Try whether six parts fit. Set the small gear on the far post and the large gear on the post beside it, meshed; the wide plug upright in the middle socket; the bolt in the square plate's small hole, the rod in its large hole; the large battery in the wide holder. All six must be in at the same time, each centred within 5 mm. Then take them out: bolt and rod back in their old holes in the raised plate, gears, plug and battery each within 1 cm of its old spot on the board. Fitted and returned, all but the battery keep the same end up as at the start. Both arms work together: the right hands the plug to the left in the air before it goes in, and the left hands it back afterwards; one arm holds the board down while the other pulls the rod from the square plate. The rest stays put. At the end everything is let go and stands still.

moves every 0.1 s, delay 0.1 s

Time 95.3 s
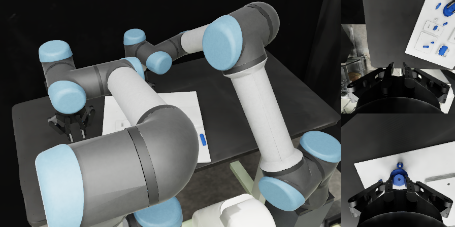C543 R468736520500600500599500487031 L429694434500600500592500540027

R500502501
R500502500
R501502500
hold
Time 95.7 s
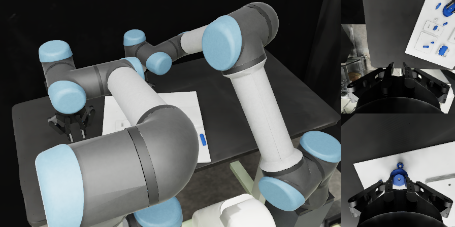C543 R468736520500600500599500487031 L429694434500600500592500540027

hold
hold
hold
R500500501500500500515
R500500501500500500515
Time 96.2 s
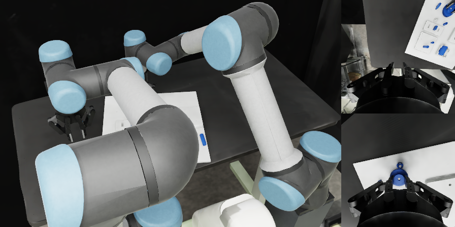C543 R468737520500600500599500487031 L429694434500600500592500540027

R500500501500500500515
R500500500500500500511
hold
hold
